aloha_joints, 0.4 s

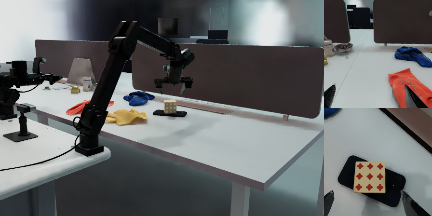R joints -3 117 100 -43 -29 -42, 508 -240 110, 42 47 -78, 73 -69 -2, 87. L joints 1 1 0 4 1 0, 246 294 162, 100 -1 -1, -1 -100 1, 88. Camera -553 -1076 373, 74 63 -24, 64 -76 0
[0.011, 0.020, 0.002, 0.068, 0.021, 0.004, 1.00, -0.054, 2.035, 1.752, -0.758, -0.510, -0.740, 0.99]

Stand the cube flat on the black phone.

[0.011, 0.020, 0.002, 0.068, 0.021, 0.004, 1.00, -0.053, 2.027, 1.749, -0.768, -0.506, -0.741, 1.00]
